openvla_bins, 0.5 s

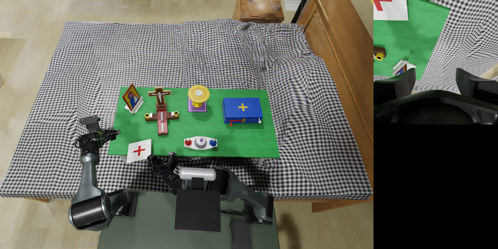R -180 163 1066, -62 -39 68, -26 -71 -65, 7. L -372 48 975, -18 -5 98, -96 25 -16, 65. Camera 1347, 2 -47 -88

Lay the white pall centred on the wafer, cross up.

128 123 119 128 128 128 0 128 128 128 128 128 128 197
